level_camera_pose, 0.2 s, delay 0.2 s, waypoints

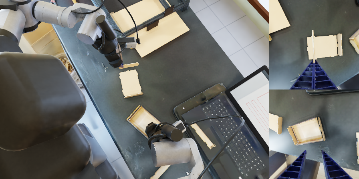R 71 929 88, -10 95 30, 50 30 -81, 40. L -55 951 402, 38 91 -16, 18 -24 -96, 2. Camera 1043, 0 96 29, 100 0 0
R518732272490595530550530419040 L486738351538591484518476404002

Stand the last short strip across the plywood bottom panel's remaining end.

R522735259491596525553526419040 L485740352536593494518486403000
